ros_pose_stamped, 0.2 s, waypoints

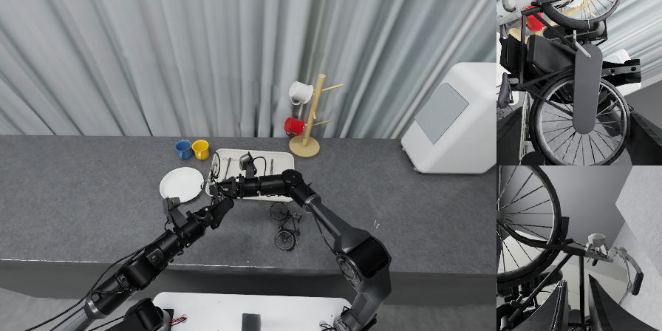R 275 108 280, -13 99 4, 35 9 -93, 14. L 215 82 292, 72 -68 -10, -31 -45 84, 76. Camera -82 6 804, 65 1 -76, 1 -100 0
right_pose: {position: {x: 0.2752, y: 0.1079, z: 0.2799}, orientation: {x: -0.671, y: -0.170, z: -0.086, w: 0.717}}
right_gripper: {position: 0.0140}
left_pose: {position: {x: 0.2147, y: 0.0818, z: 0.2915}, orientation: {x: 0.736, y: 0.092, z: 0.427, w: 0.517}}
left_gripper: {position: 0.0761}

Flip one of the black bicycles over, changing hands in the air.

right_pose: {position: {x: 0.2765, y: 0.0990, z: 0.2794}, orientation: {x: -0.672, y: -0.168, z: -0.090, w: 0.716}}
left_gripper: {position: 0.0349}
